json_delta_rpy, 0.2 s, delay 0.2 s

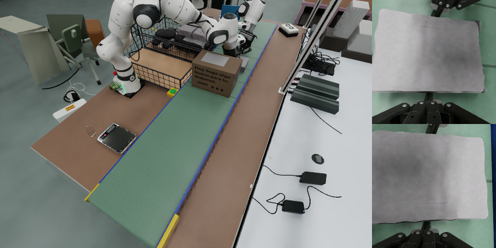R 601 -97 162, 18 23 -96, 98 7 20, 0. L 598 51 163, -18 -41 -90, -97 -8 23, 0. Camera 879 -1129 872, -32 51 -80, 85 52 -1

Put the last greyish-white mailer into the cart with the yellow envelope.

{"right": {"position": {"x": -24.5, "y": -1.2, "z": -0.3}}, "left": {"position": {"x": -24.0, "y": -1.6, "z": -0.5}}}
